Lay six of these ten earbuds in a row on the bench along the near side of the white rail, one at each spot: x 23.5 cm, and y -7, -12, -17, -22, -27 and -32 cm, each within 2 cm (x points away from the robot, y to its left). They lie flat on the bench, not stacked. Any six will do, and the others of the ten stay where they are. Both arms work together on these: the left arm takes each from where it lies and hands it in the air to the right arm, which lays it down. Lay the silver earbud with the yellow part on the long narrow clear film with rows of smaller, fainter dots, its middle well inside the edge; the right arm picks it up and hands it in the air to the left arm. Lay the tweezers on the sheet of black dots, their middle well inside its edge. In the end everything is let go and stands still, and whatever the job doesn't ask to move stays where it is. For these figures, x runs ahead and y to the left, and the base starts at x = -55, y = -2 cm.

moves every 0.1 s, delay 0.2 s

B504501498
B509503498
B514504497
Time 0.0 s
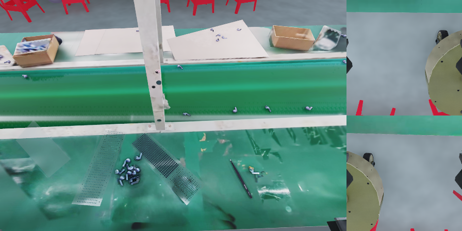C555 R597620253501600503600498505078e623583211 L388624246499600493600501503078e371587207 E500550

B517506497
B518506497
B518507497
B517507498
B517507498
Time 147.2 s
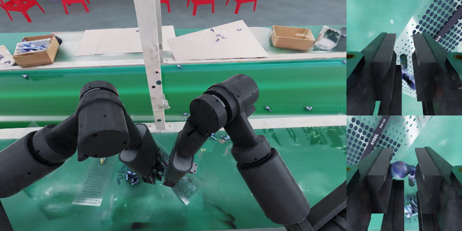C555 R492637289482598502478498402018e553585244 L484637289520598495524500597013e413577257 E500550

L492489502e489492508
L495492502e489491509
L498497501
hold
hold
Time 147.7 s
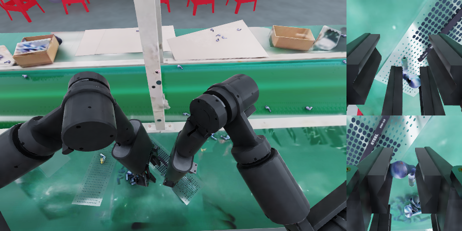C555 R492637289482598502478498402018e553585244 L481634290519598495523500597038e409574259 E500550

hold
R505503505e503499502
R521510516499499498500e512498507
R542517530498498496500e523495514
R561521542498498496500e534493518
R578520550498498497500e544489520
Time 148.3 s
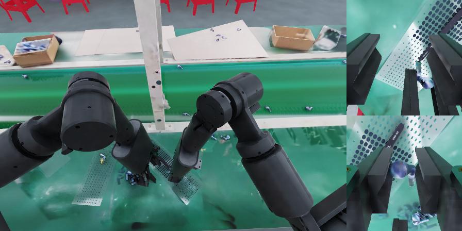C555 R498640293484599501479498402018e558584246 L481633290519598495523500597038e409574259 E500550

R590516552e549485520
R595510551499501500500e551482517
R596502547500502502500e550478515
R590495540502503503500e547478511
R579492532503503503500e540480507
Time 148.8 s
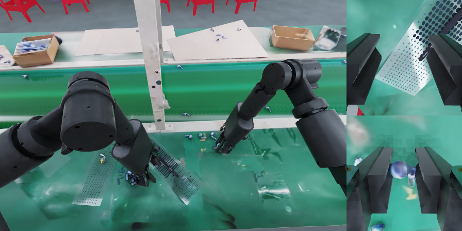C555 R543648319487599498482496402017e580577255 L481633290519598495523500597038e409574259 E500550

R558493522502502503500e529484504
R535495512e518490502
R513498504e508497500
R502499501
hold
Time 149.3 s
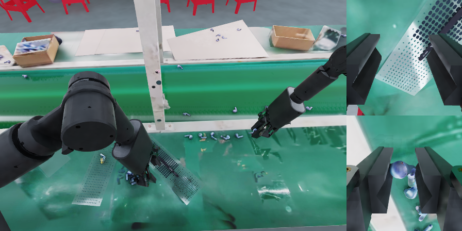C555 R574645331483598502479498402017e597568259 L481633290519598495523500597038e409574259 E500550

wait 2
L494502501500502500500e495502500
L478504504500505500500e484506502
L457506508500507501500e469509503
L438507509500510502500e456511502
L423506509501513502500e445511500
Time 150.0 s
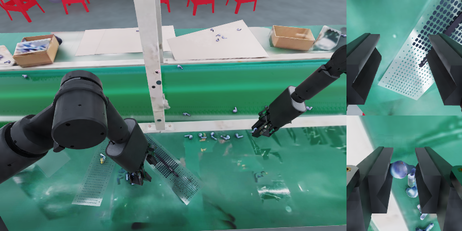C555 R574645331482598502479498402017e597568259 L475634291519598495529499596038e404575260 E500550

L414503507501515502500e439509496
L409499504501515503500e438506493
L410495499502515503500e438502489
L418493496503515503500e443499487
L427492494502513504500e452496487
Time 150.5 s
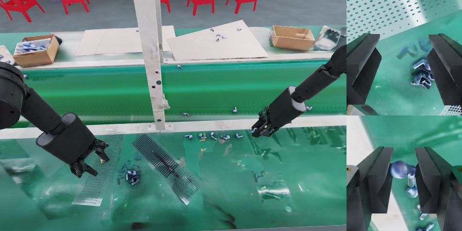C555 R574645331482598502479498402017e597568259 L437635295514599493552499586038e378579260 E500550

L445492493502510504500e465495489
L468495496501505502500e479497493
L488499498e492499497
hold
hold
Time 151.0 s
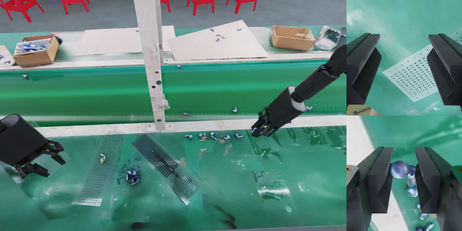C555 R574645331482598502479498402017e597568259 L404631293506600494569500573038e355578254 E500550

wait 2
R501504500
R501506499
R500506499
R500506500
R500505500
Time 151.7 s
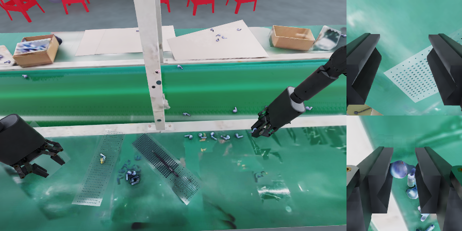C555 R574646331482598502479498402017e597568259 L403631293507600494569500573038e355578254 E500550

R501505500e502505497
R501505500
R500503500
R500503500
R500503499e502505497
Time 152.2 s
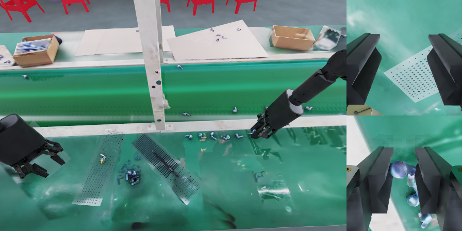C555 R575648331482598502479498402017e597569258 L403632293507600494569500573038e355578254 E500550

R500503499e502505497
R500503500
R500503500
R500502500
R500503500
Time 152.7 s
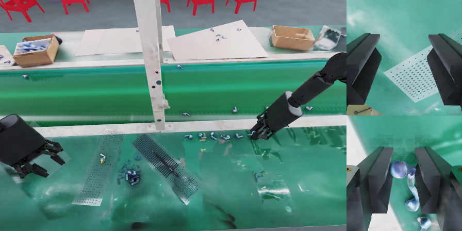C555 R575650331482598502479498402017e597570258 L403632293507600494569500573038e355578254 E500550

R500503500
R500503500
R500503500
R500502500
R500502500
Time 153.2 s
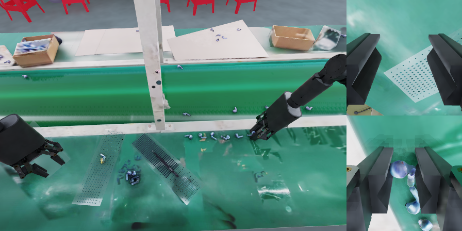C555 R575651331482598502479498402017e596570258 L403632293507600494569500573038e355578254 E500550

R500502500
hold
hold
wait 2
R501500500501500500524
R500500500501500500524
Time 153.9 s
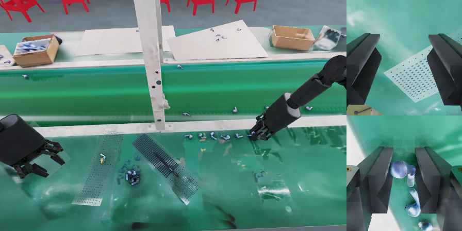C555 R575652331482598502479498402017e596570258 L403632293507600494569500573038e355578254 E500550

R500500500500501500518
hold
hold
hold
hold
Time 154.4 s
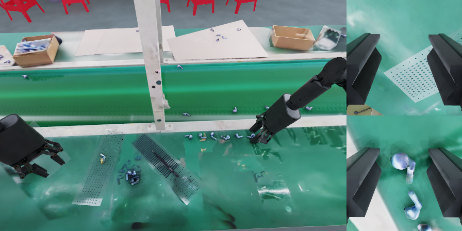C555 R575653331483598502479498402039e597571257 L403632293507600494569500573038e355578254 E500550

R500495500
R500489500
R500486500
R500486500
R500487500
R500487500
R501486500
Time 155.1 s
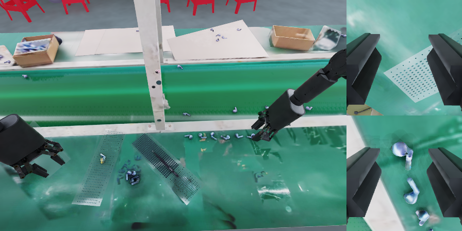C555 R575647330482598502479498402039e597570258 L403632293507600494569500573038e355578254 E500550

R500490500
R500496500
hold
hold
hold
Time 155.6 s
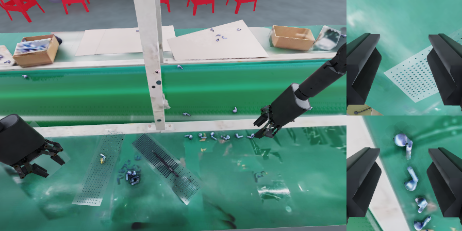C555 R575641330482598502479498402039e599569258 L403632293507600494569500573038e355578254 E500550

R502500499e502501499
R505496497501499501500e508504496
R510491492502498501500e516509492
R515489485502497500500e522512488
R517488478502495500500e527513485
R518487470502493499500e531513481
R519489460501491497500e533512478
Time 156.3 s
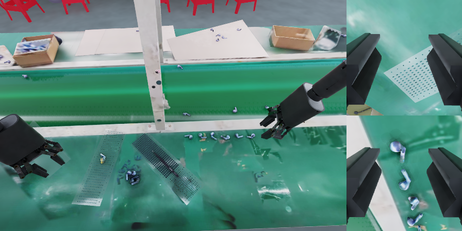C555 R579636326481598505482501402039e606572254 L403632293507600494569500573038e355578254 E500550

R518492454499489496500e531510477
R517494450498488495500e529508477
R516496450498489494500e527507478
R514499454498490495500e522505480
R512500463498491496500e517503484
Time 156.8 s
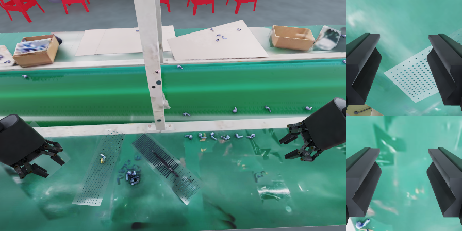C555 R588631303487599502501502400039e621577243 L403632293507600494569500573038e355578254 E500550

R507500477498495497500e510501491
R503501491e503500497
hold
hold
hold
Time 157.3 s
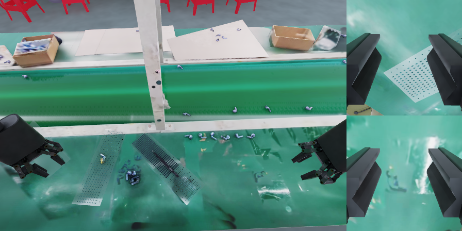C555 R592631290492600498511499401039e628578237 L403632293507600494569500573038e355578254 E500550

hold
hold
hold
hold
hold
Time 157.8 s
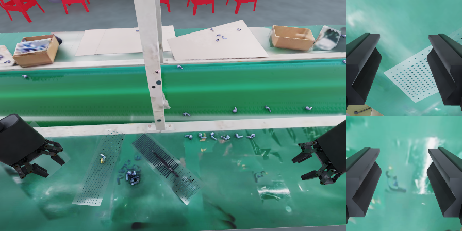C555 R592631290492600498511498401039e628579237 L403632293507600494569500573038e355578254 E500550

hold
hold
hold
hold
hold
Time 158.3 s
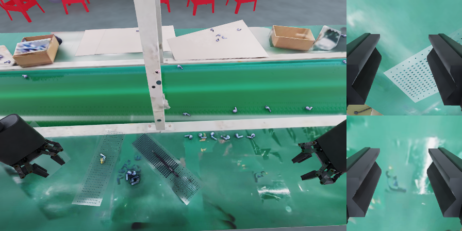C555 R592631290492600498511498401039e628579237 L403632293507600494569500573038e355578254 E500550

hold
hold
hold
hold
hold
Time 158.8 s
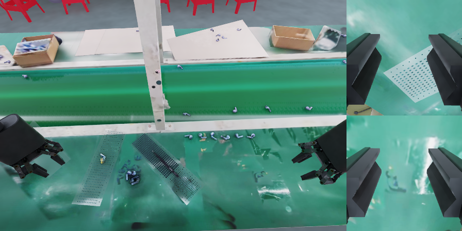C555 R592631290492600498511498401039e628579237 L403632293507600494569500573038e355578254 E500550

done
